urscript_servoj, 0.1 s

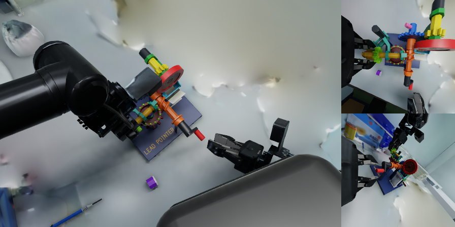R joints 44 -47 27 -121 -60 -12 3, 226 -115 136, 72 61 -34, 25 -68 -69, 36. L joints -90 31 -109 -105 107 68 17, 336 94 187, -5 -7 -100, -92 -38 8, 27. Camera 164 42 907, 23 -9 -97, -36 -93 0
servoj([0.7648, -0.8182, 0.4629, -2.1114, -1.0390, -0.2047, 0.0494]) # right
rq_move(168) # right
servoj([-1.5753, 0.5325, -1.8969, -1.8316, 1.8723, 1.1900, 0.3037]) # left
rq_move(190) # left

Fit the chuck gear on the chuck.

rq_move(170) # right
servoj([-1.5744, 0.5151, -1.8949, -1.8116, 1.8786, 1.1878, 0.3071]) # left
rq_move(249) # left
